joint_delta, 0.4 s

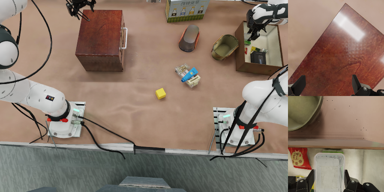R joints -37 29 23 -113 -17 139 -86, 588 -681 73, -1 0 -100, 99 -12 -1, 59. L joints -16 -8 0 -120 -2 110 -54, 488 382 331, 0 0 -100, 63 -77 0, 88. Camera -248 27 1080, 34 2 -94, 4 -100 0

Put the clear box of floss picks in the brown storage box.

R512538489519486525505460 L500500500500500500500501
